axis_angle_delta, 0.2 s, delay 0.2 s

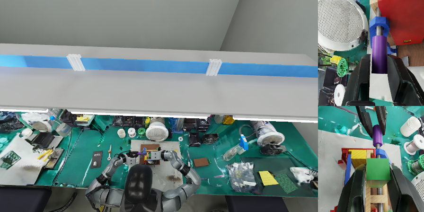R 263 -3 185, 14 82 -56, 94 8 35, 21. L 280 98 138, 54 -67 -50, -72 -6 -69, 18. Camera -48 -66 1090, 64 3 -76, 7 -100 2

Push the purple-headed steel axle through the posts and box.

right position: 0.3 0.1 0.0; rotation: 0.29 0.91 0.29 0.3; gripper: 0.0
left position: -0.1 -0.5 0.1; rotation: -0.34 0.93 -0.13 3.7; gripper: 0.0
